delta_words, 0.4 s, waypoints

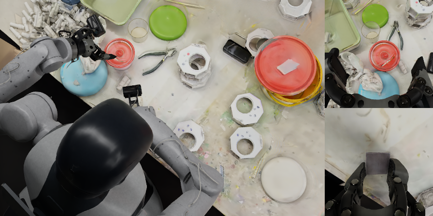R -83 1846 326, -4 98 20, 99 0 17, 41. L -194 1631 559, 71 59 40, 49 0 -87, 120. Camera 1858, 0 98 19, 100 0 0

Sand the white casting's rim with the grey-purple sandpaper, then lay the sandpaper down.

R right 1 away 1 tipaway 0 open 15 L left 1 down 1 near 1 tipaway 0 open 1
